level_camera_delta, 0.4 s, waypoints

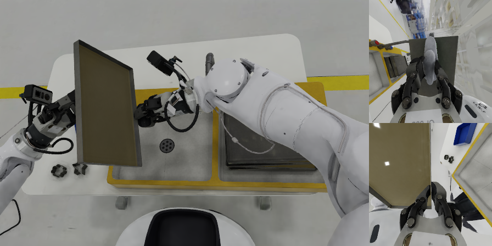R -216 573 300, -95 32 -4, 31 93 21, 2. L -329 504 325, 80 -22 56, -12 -97 -22, 22. Camera 867, -16 89 42, 99 17 0

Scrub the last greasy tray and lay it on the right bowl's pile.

R499497502500500501498 L512496504500500500478
